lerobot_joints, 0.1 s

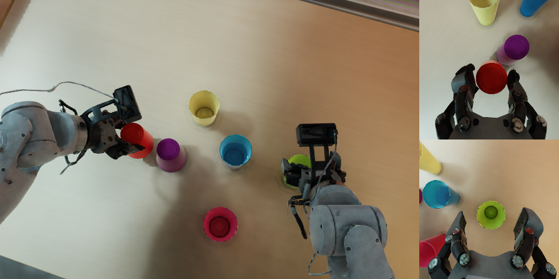R joints -69 -69 60 -107 -70 15 67, 474 -112 135, 61 22 -76, 34 -94 0, 96. L joints 82 -51 -83 -97 51 -41 -50, 424 268 107, 42 -49 -77, -76 -64 0, 58. Camera 222 25 939, 28 9 -96, 30 -95 0
{"right_j1.pos": -69.2, "right_j2.pos": -68.5, "right_j3.pos": 60.4, "right_j4.pos": -107.1, "right_j5.pos": -69.6, "right_j6.pos": 14.8, "right_j7.pos": 67.3, "right_grip.pos": 80, "left_j1.pos": 82.0, "left_j2.pos": -51.5, "left_j3.pos": -82.8, "left_j4.pos": -97.0, "left_j5.pos": 51.1, "left_j6.pos": -40.8, "left_j7.pos": -49.6, "left_grip.pos": 49}

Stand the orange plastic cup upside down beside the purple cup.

{"right_j1.pos": -69.4, "right_j2.pos": -68.6, "right_j3.pos": 60.3, "right_j4.pos": -106.7, "right_j5.pos": -69.7, "right_j6.pos": 14.7, "right_j7.pos": 67.0, "right_grip.pos": 80, "left_j1.pos": 81.9, "left_j2.pos": -51.9, "left_j3.pos": -82.4, "left_j4.pos": -96.2, "left_j5.pos": 51.8, "left_j6.pos": -41.0, "left_j7.pos": -49.0, "left_grip.pos": 15}
